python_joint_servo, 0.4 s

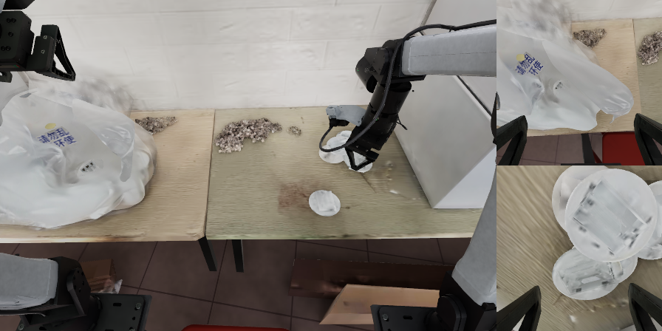R joints 10 114 82 -59 -1 -46, 356 -232 50, -2 1 -100, 83 -55 -3, 80. L joints 13 77 97 -84 6 10, 274 347 311, 46 0 -89, 2 -100 1, 98. Camera -86 5 552, 62 4 -78, 4 -100 -2
right.servo_j([0.182, 1.987, 1.430, -1.035, -0.018, -0.806])
right.gripper.move(0.080)
left.servo_j([0.234, 1.344, 1.694, -1.459, 0.108, 0.182])
left.gripper.move(0.098)

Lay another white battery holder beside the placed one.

right.servo_j([0.180, 2.003, 1.389, -0.952, -0.036, -0.798])
right.gripper.move(0.081)
